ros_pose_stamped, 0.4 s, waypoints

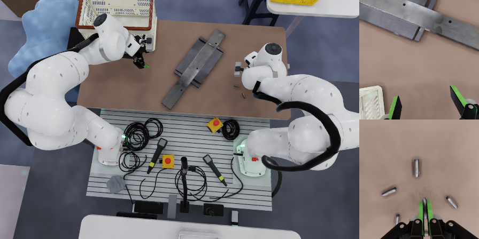R 356 -352 37, 0 0 -100, 100 -3 0, 8. L 402 221 138, 3 -42 -91, -100 -7 1, 88. Camera -184 13 1182, 25 1 -97, 7 -100 1
right_pose: {position: {x: 0.3563, y: -0.3522, z: 0.0369}, orientation: {x: 0.719, y: 0.695, z: -0.002, w: 0.001}}
right_gripper: {position: 0.0081}
left_pose: {position: {x: 0.4024, y: 0.2206, z: 0.1377}, orientation: {x: 0.716, y: -0.664, z: 0.155, w: 0.148}}
left_gripper: {position: 0.0876}

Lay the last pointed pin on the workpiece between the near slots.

right_pose: {position: {x: 0.3584, y: -0.2418, z: 0.0769}, orientation: {x: 0.758, y: 0.653, z: -0.004, w: 0.000}}
right_gripper: {position: 0.0000}
left_pose: {position: {x: 0.4018, y: 0.2197, z: 0.1377}, orientation: {x: 0.716, y: -0.665, z: 0.155, w: 0.147}}
